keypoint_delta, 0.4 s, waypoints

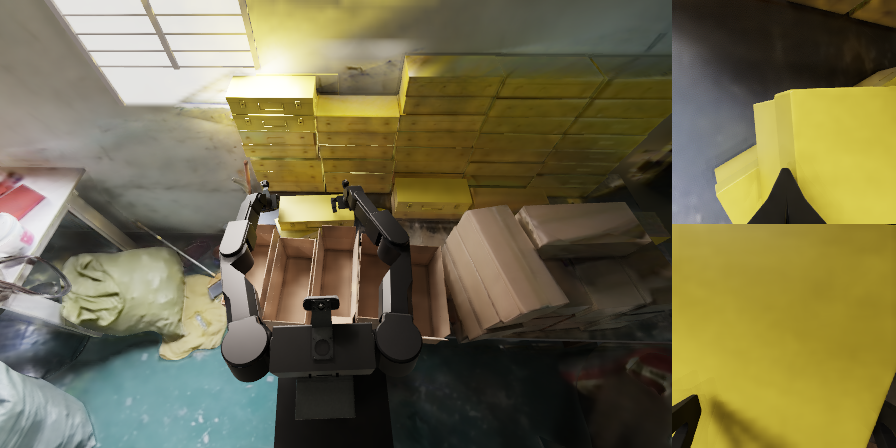R 20 1158 812, -24 96 15, 96 21 20, 100. L -295 1169 848, 39 82 42, 91 -41 -7, 0. Camera 1335, -1 84 54, 100 2 0

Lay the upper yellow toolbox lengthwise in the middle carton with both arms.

R504499502504501500496499496 L491501500501501499501501499
